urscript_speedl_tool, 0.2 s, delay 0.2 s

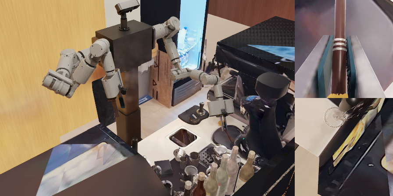R -129 864 1164, 21 95 -23, -17 -20 -97, 94. L 482 1232 1459, 14 75 -65, -98 0 -21, 11. Base. Camera 1282, 0 56 83, 100 0 0

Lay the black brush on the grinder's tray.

speedl(in_tool([0.000, 0.000, 0.000, 0.00, 0.00, 0.00]), a=5) # right
rq_move(0) # right
speedl(in_tool([-0.005, -0.006, 0.021, 0.01, 0.03, 0.02]), a=5) # left
rq_move(255) # left
set_base([0.000, 0.000, 0.00])
